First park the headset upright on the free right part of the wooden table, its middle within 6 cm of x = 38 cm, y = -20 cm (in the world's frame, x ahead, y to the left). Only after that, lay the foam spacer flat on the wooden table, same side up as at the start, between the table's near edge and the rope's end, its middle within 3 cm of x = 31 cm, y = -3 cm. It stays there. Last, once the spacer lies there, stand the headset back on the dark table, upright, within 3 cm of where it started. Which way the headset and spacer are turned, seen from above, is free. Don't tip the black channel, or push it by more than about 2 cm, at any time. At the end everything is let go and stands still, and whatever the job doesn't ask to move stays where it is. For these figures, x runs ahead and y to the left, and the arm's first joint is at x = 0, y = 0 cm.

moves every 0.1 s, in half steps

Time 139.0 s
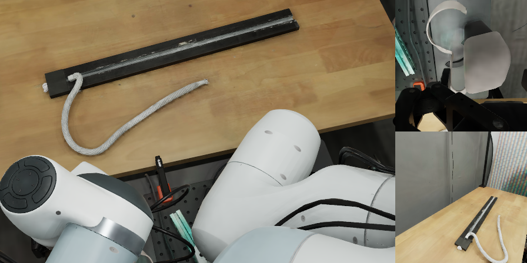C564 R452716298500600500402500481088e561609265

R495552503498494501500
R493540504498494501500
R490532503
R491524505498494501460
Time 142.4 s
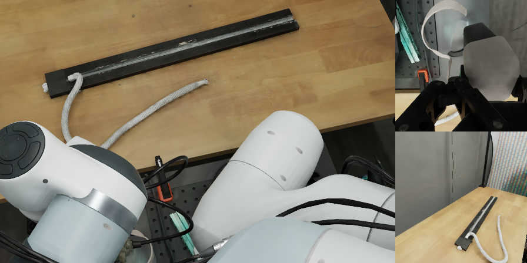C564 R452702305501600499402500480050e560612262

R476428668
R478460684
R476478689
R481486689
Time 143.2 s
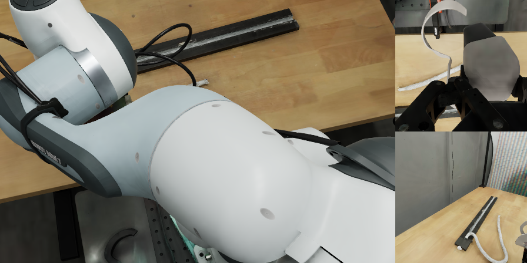C564 R455698357501600501402501481050e529595269

R563494673
R588496659
R606496650
R625496632
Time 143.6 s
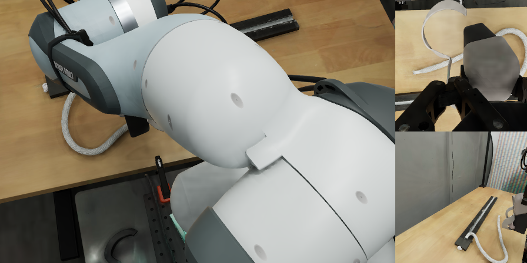C564 R469699378501600499402501481050e522589280

R639498620504496500490
R651498604506496499490
R659500593506496499490
R666502582506496499490
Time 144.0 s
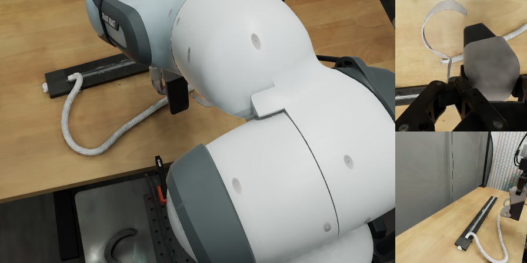C564 R491701391501600499402500482050e520587285

R671504577506494499490
R673506573506494499490
R675508573506494499490
R668506572505496497490
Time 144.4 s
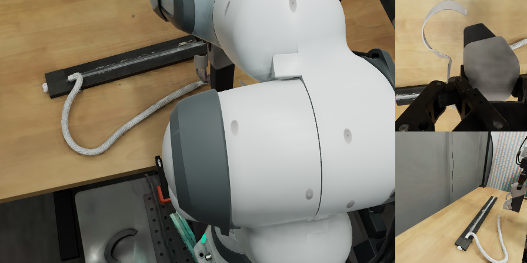C564 R516703399500600500402500481050e520586291

R660504574505496497490
R637502570504496495490
R618500565503496496490
R601508559503494496490
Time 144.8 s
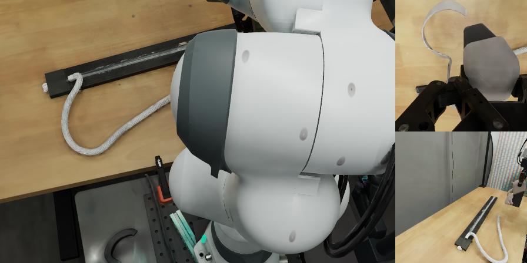C564 R533704405500600501402500482050e522584298

R591516553503494496490
R578526546504494495490
R569534537503496494490
R554542532503496494490
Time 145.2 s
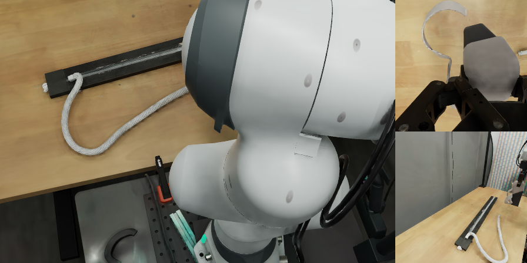C564 R544709410499600501402499481050e524583308

R543546529502496495490
R534546525503496496490
R529544523504496495490
R525534520504496495490
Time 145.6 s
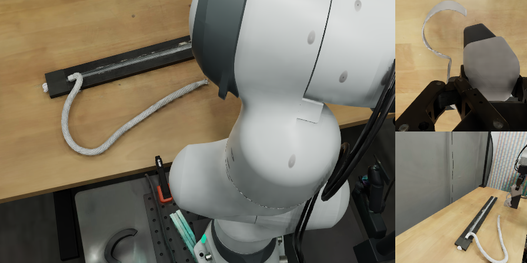C564 R546717411500600500402500481050e525584316

R523526517504496495490
R520520516504496495490
R519518514505496497490
R519514514505496497490
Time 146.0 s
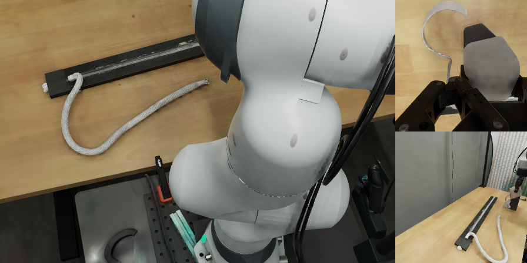C564 R546722412500600500402500481050e526584320

R518512513505496497490
R517510511505496497490
R517508511505496497490
R516508509505496497490
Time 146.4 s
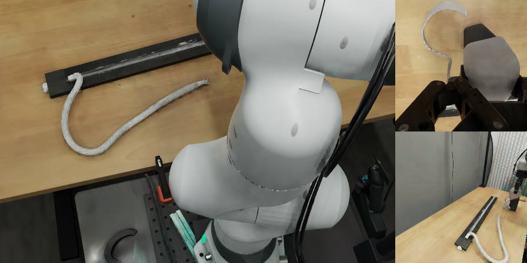C564 R547724412500600500402500481050e526584323

R516508509505496497490
R516504509505496497490
R516502507505496497490
R516502507505496497490
R516502507
R515502506
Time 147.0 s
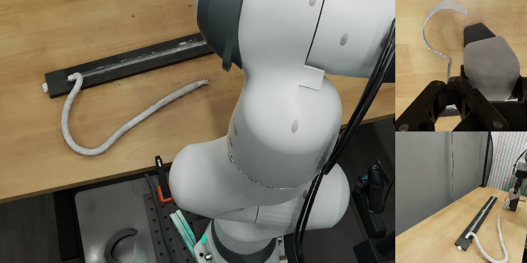C564 R547725412500600501402501481050e526585323

R515502506
R514502504
R510502501
R504502500
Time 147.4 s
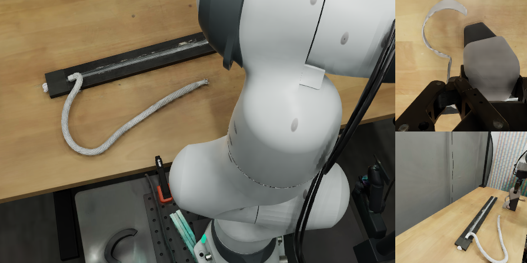C564 R549725413501600502402502480050e527585323

hold
hold
hold
hold
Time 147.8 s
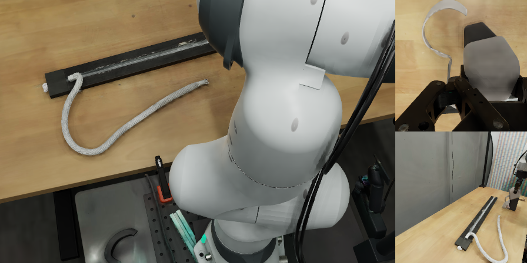C564 R549725413502600503402502479050e527585323

hold
hold
hold
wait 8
R498502496498502501519
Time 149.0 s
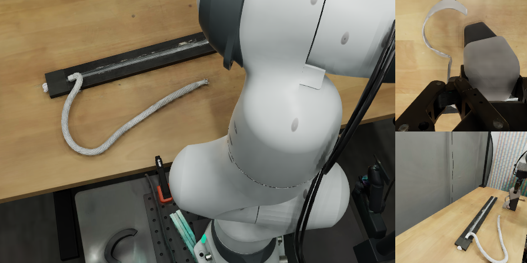C564 R549725413502600503402502479050e527585323

R498502496498502501519
R498502496498500501519
R500500500500500500513
R501496506
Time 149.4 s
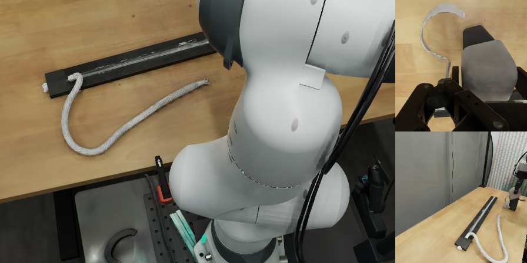C564 R548726412501600502402502480069e527585323

R501494506
R502494508
R502494508
R501494506
R500496504
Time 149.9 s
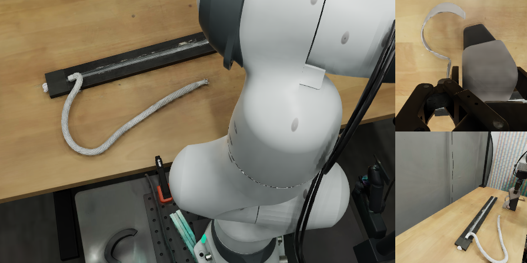C564 R549725413502600502402502480069e527585323

R499496503
hold
R500484500500500500519
R499472498498500501519
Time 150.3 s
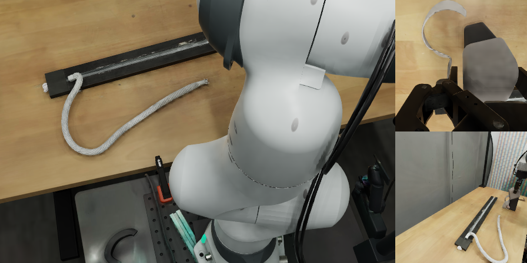C564 R549725414502600503402502479076e527585323

R499438498498500501516
R499410494498500501507
R474380487496482497500
R452360479497464495500
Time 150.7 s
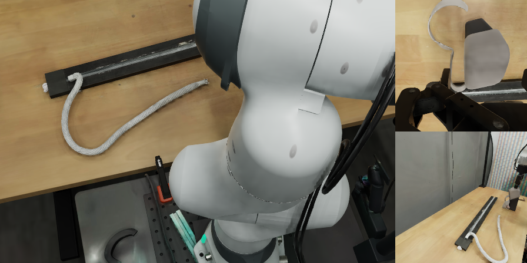C564 R548713415502600503403503476088e526584315

R398394465496446493500
R358436455498436492500
R333480446495430491500
R324508437494428489500
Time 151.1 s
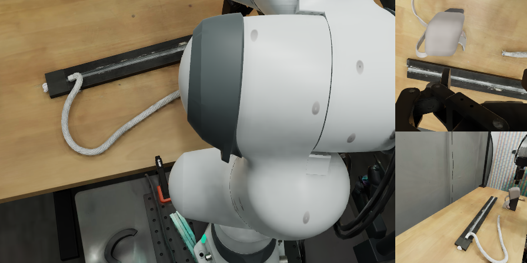C564 R527702412506600504414507449088e523584302

R327520435493428488500
R333522437493430488500
R340528438496430489460
R344532437496430489460
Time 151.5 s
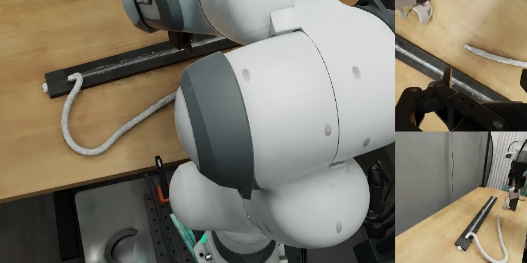C564 R500706404510599504437510423080e522584300

R350544435496428489460
R351554436497428490461
R355566432497428490471
R357574428494428489481
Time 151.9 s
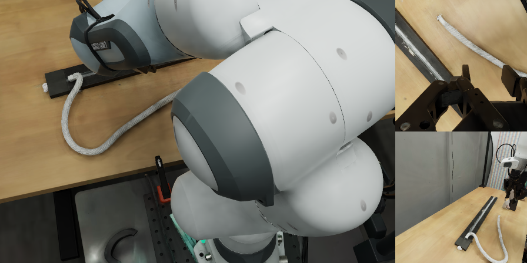C564 R476711394514599508468512406041e520584302

R364580415494428489490
R370584405492430490500
R386586389492430490500
R400586377492430490500
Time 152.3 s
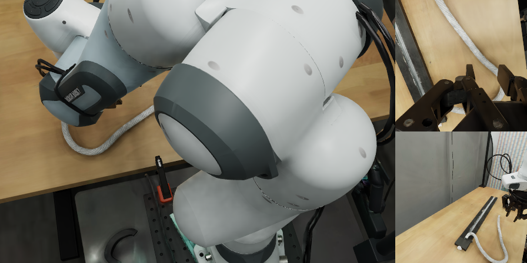C564 R456722379516598512503512401036e514584309

R424586362494430489500
R443584351494430489500
R469582341494432489500
R489578335494434489500
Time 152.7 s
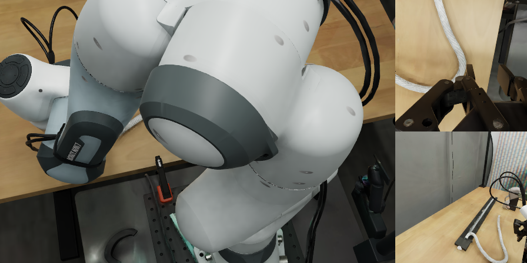C564 R447734357517597516539509408036e509584312

R510572332495434491500
R525568331495434491500
R536562334495436491500
R543560337497436490500
